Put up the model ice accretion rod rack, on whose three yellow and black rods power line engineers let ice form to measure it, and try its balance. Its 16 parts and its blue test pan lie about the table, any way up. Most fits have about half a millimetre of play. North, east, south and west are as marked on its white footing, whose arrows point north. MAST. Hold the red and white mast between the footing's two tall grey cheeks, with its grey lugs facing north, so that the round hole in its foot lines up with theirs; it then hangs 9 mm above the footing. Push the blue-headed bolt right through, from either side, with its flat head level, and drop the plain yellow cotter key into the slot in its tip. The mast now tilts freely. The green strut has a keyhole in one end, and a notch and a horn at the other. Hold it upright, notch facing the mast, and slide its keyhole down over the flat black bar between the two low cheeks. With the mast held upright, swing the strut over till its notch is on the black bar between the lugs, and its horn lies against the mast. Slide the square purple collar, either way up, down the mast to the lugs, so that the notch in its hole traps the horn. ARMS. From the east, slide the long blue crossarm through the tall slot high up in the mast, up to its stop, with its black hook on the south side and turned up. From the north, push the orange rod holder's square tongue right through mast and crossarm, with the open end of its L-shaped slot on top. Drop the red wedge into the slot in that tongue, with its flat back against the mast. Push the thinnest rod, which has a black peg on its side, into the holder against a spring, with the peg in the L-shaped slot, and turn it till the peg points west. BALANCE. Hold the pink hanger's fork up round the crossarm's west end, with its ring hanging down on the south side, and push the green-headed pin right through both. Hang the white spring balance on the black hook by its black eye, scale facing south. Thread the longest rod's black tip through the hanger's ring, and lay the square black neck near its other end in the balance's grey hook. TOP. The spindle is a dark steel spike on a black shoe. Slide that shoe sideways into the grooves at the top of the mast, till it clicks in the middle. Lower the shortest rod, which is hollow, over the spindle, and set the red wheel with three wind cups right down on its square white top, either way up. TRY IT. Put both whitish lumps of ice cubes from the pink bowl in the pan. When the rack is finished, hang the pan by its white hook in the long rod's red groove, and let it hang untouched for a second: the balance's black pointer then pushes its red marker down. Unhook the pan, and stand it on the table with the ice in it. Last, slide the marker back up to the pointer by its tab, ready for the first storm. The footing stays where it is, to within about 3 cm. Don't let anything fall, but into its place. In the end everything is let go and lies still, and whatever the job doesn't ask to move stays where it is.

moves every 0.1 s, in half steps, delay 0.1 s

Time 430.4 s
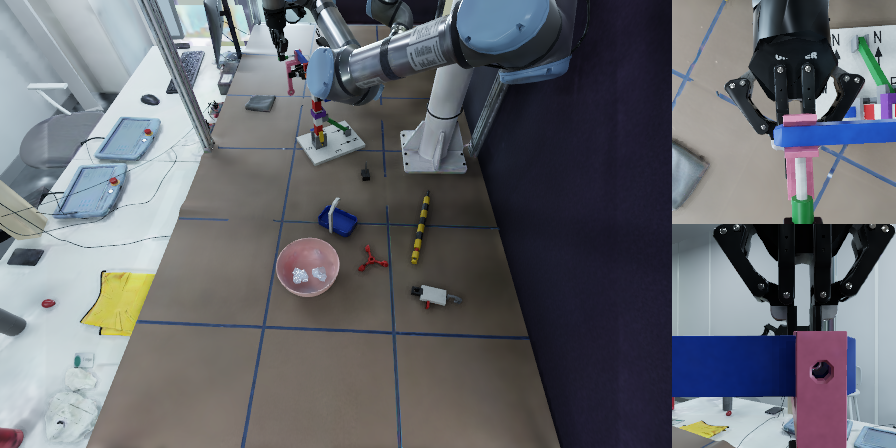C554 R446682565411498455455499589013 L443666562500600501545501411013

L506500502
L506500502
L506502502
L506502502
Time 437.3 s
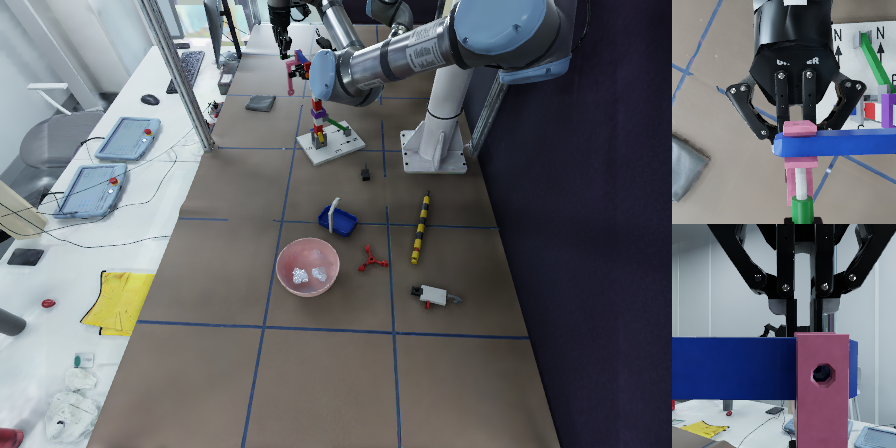C554 R446682565411499455455499589013 L445666563495600499546501411013

L519504511
L500500500500500500490
hold
L498500500
L496500498
hold
L500500502
L502500502
L506502506500500498490
L510502507
L515502509502502496490
L515502509
L517504511
L519504511
L521504513502502494490
L500500500500500500490
hold
L498500500
L496500500
hold
L496500498
L494500498
L494498498
L494498498
L494498498
L496498498
L496498498
L496496498
L496498498
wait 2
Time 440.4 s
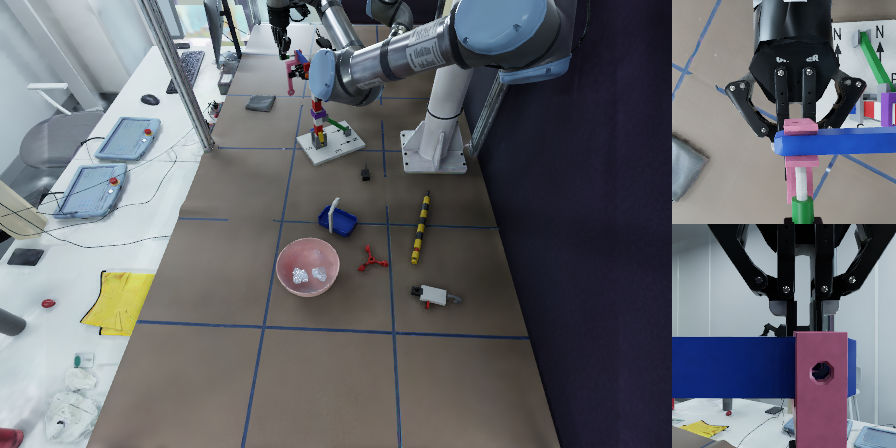C554 R446682565411499455455499589013 L444666563495600499546501411013

hold
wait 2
R500500500500500500514
R500500500500500500505
R500500500500500500505
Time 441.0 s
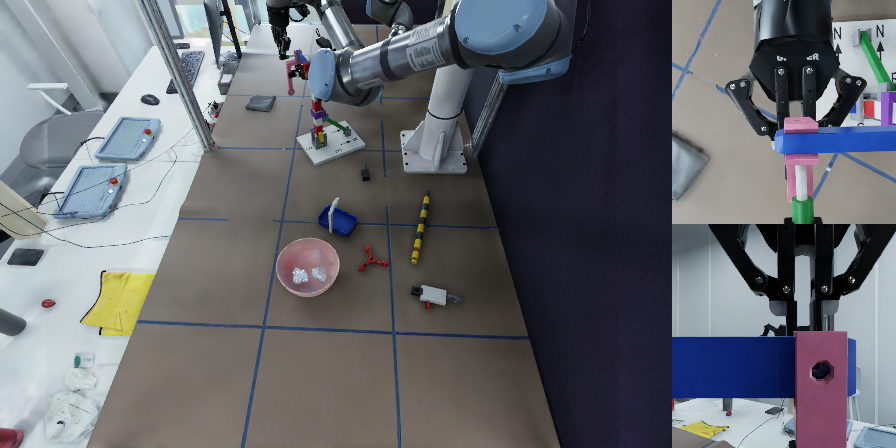C554 R446682565411498455455499589013 L444666563495600499546501411013

R500500500500500500505
hold
hold
hold
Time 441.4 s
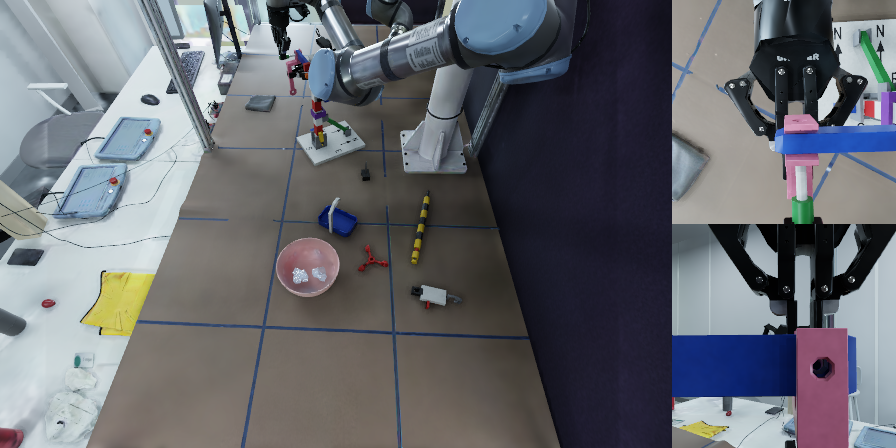C554 R446682565411498455455499589018 L444666563495600499546501411013

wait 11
L500500500502500498490
L500502500502502496490
L500504500504502494490
L498504500504502492490
L496504498504502492490
L494504498504502492490
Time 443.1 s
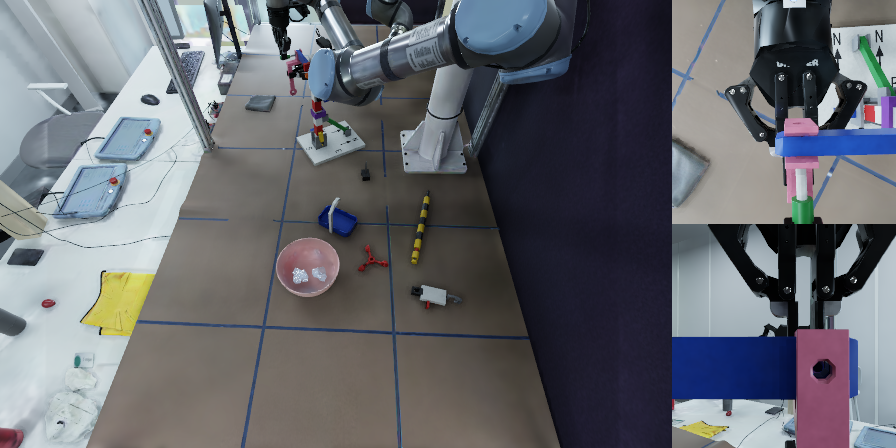C554 R446682565411498455455499589018 L445666563497600500545501411013

L494502498506502492490
L494502500506502492490
L496500500504502494490
L496500500
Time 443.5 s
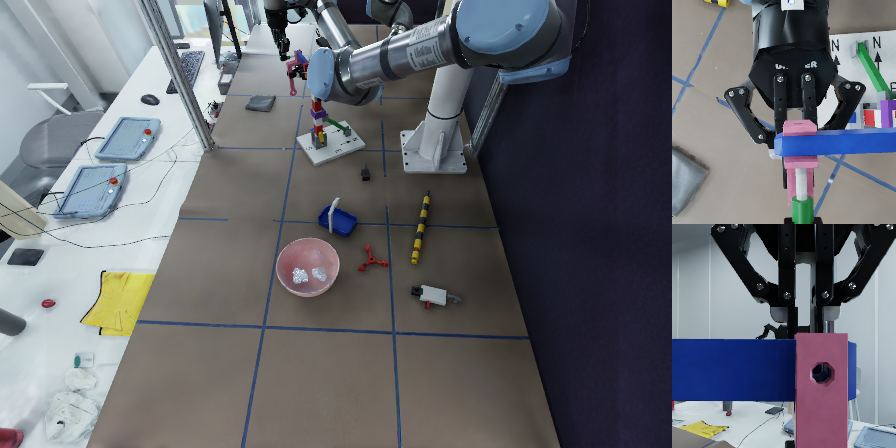C554 R446682565411498455455499589018 L444667563501600502544501410013

L496498498
L496496500
L496496500
L496496500
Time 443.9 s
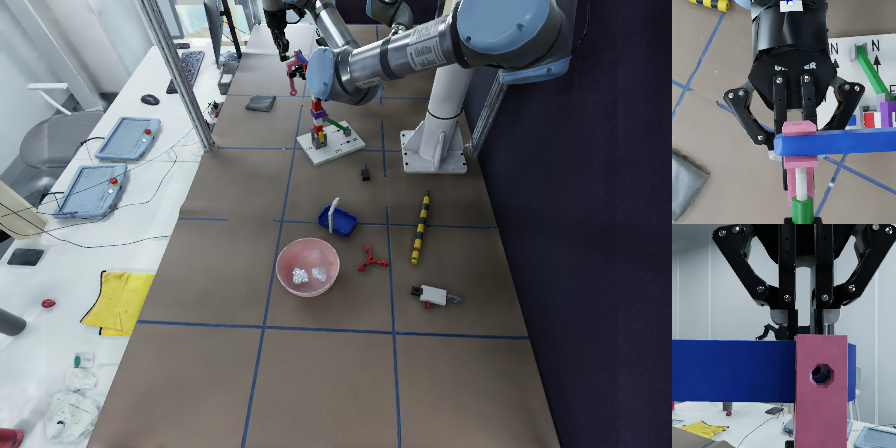C554 R446682565411498455455499589018 L444667563503600502544501410013

L496496498
L498498498
hold
hold
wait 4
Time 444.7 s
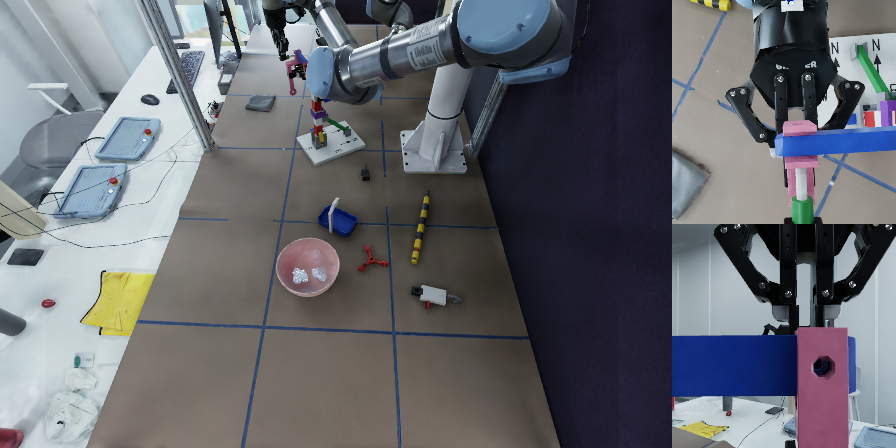C554 R446682565411498455455499589018 L444667563503600503544501410013

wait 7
L502500502
L504500504
L506500504
L506500506
L508500506
L508498508
L510498507
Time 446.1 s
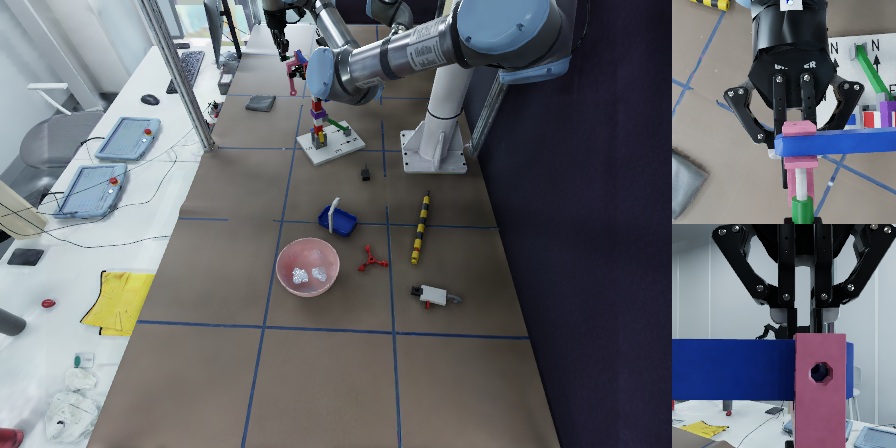C554 R446682565411498455455499589018 L444667563503600502544501410013

L508498506
L510498507
L510498505
L510498505
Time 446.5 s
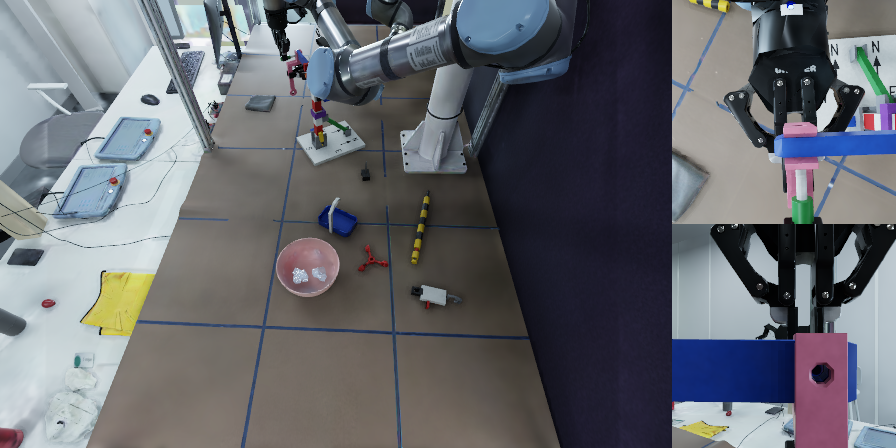C554 R446682565411498455455499589018 L445667563503600502544501410013

L508498506
L508500506
L508500506
L508500506
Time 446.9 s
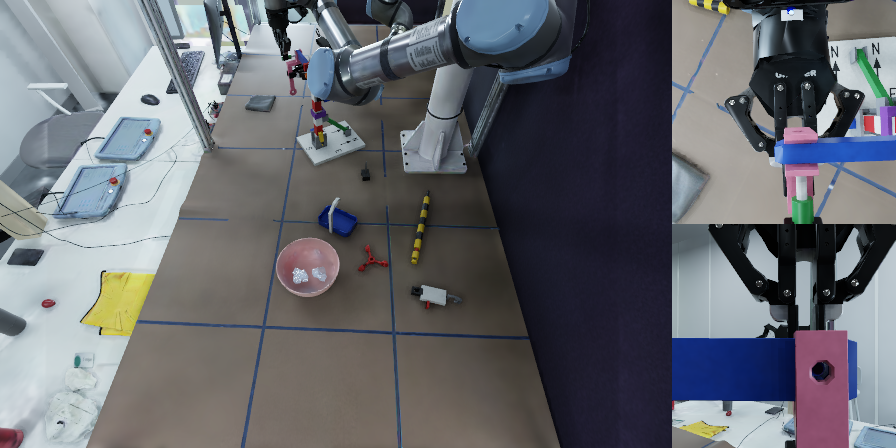C554 R446682565411498455455499589018 L446667564503600502544501410013

L508500506
L508500506
L508500506
L508500506
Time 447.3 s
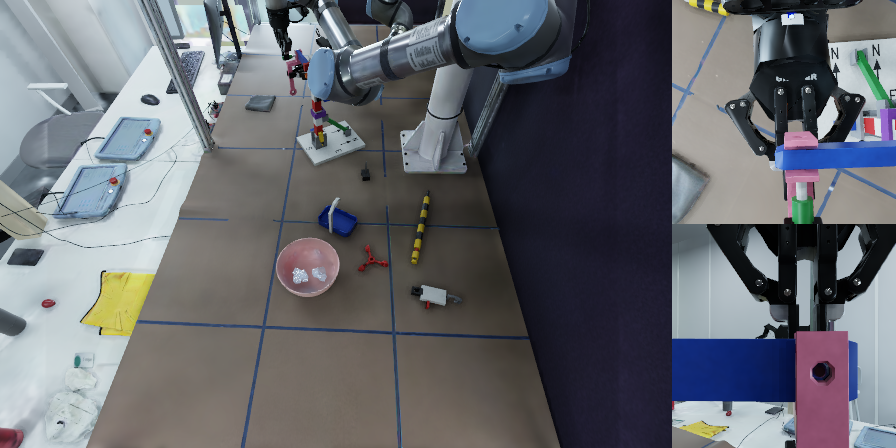C554 R446682565411498455455499589018 L447667564503600502544501410013

L508500504
L508500504
L508500504
L508500504
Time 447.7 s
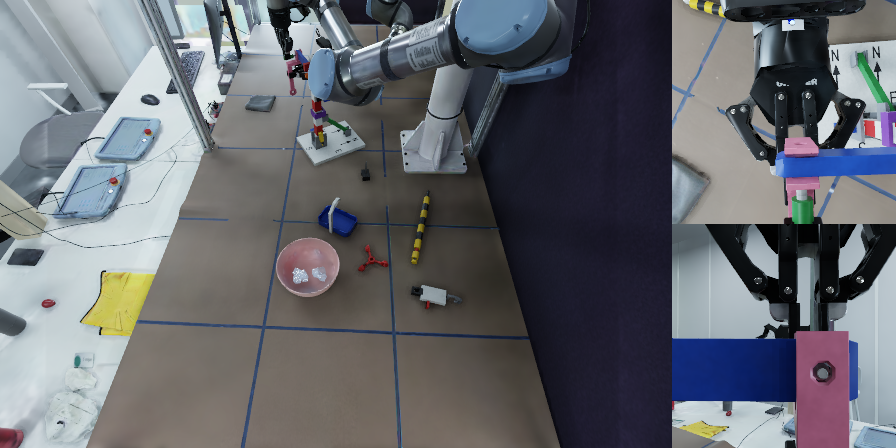C554 R446682565411498455455499589018 L448667565503600502544501410013

L506500504
L506500504
L506500504
L506500504
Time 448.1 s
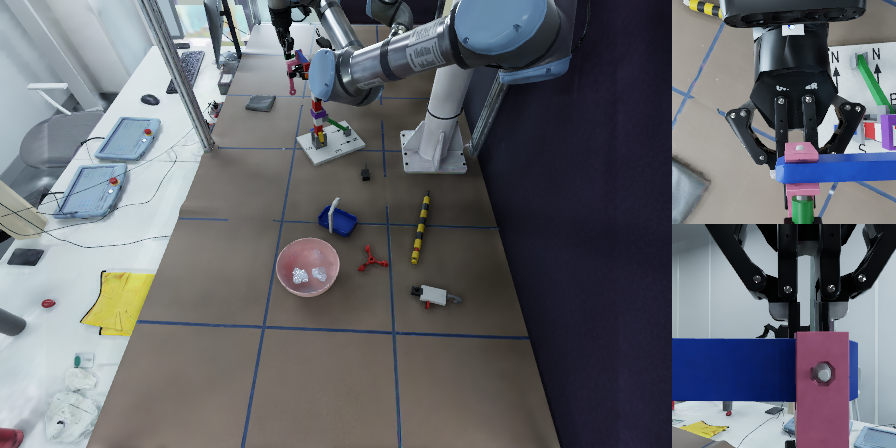C554 R446682565411498455455499589018 L448667565503600502544501410013

L506500504
L506500504
L504500502
hold
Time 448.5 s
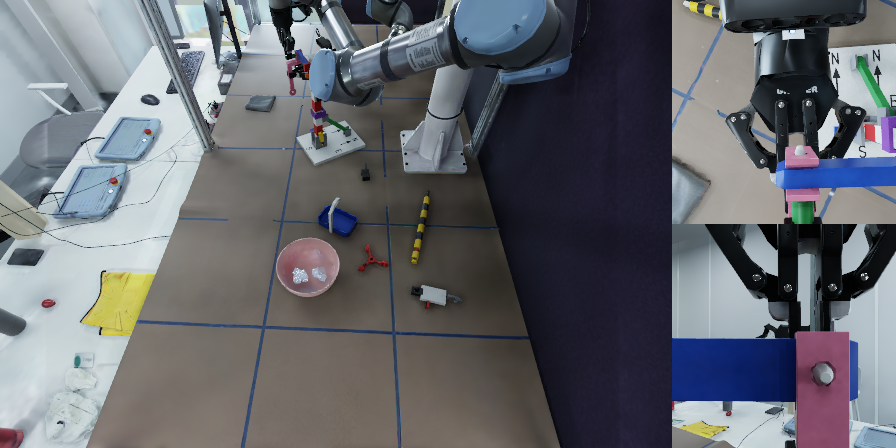C554 R446682565411498455455499589018 L449667566503600502544501410013

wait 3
L500500500
L502500502
L504500502
L504500504
L504500504
hold
hold
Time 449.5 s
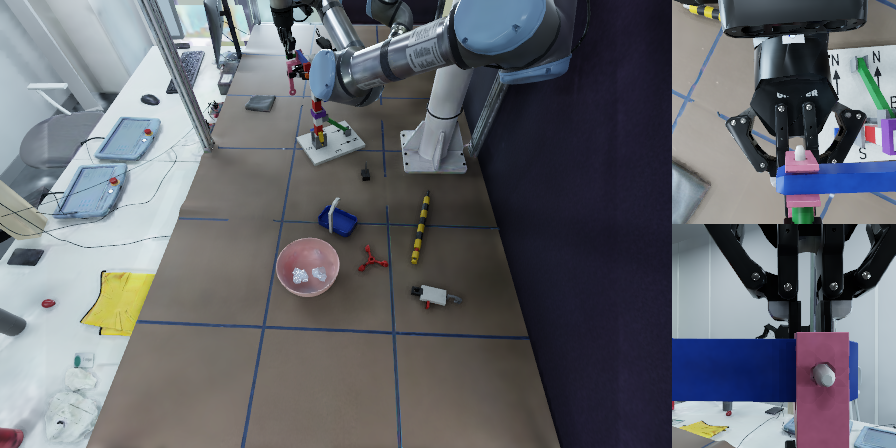C554 R446682565411498455455499589018 L450667566503600502544501410013

hold
L502498502500500500526
L502498500500500500526
L502498500500500500526
L500498500500500500526
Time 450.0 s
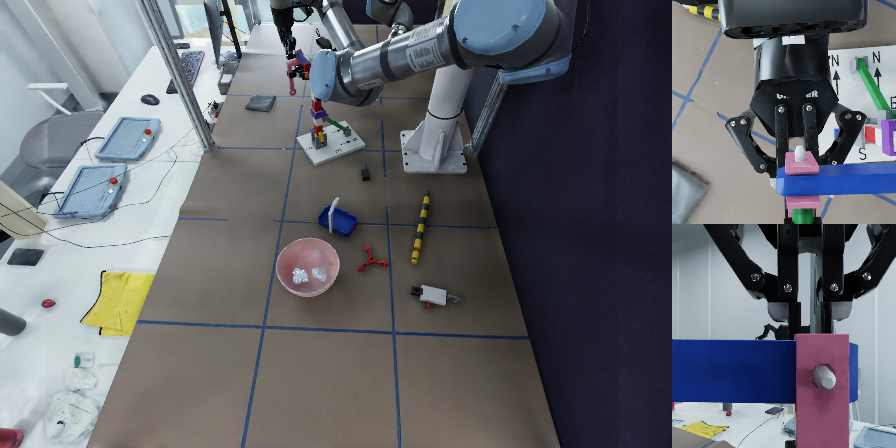C554 R446682565411498455455499589018 L450667566503600502544501410018

L500498500502500500516
hold
hold
hold
